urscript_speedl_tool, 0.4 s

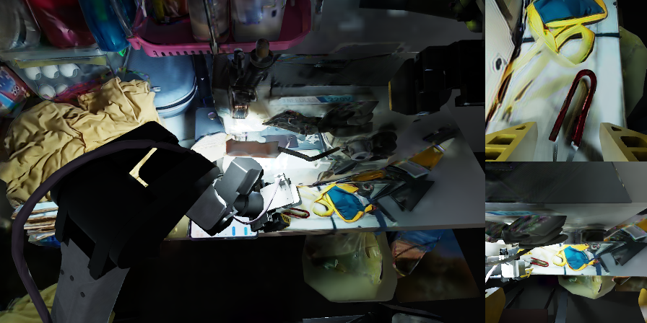R 256 253 243, -3 88 48, 100 0 7, 94. L 114 625 228, 80 59 13, 16 -1 -99, 44. Camera 649, 2 87 50, 100 -3 0

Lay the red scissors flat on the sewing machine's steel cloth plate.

speedl(in_tool([0.000, 0.000, 0.000, 0.00, 0.00, 0.00]), a=5) # right
rq_move(0) # right
speedl(in_tool([-0.005, -0.012, 0.017, 0.02, 0.03, 0.03]), a=5) # left
rq_move(136) # left
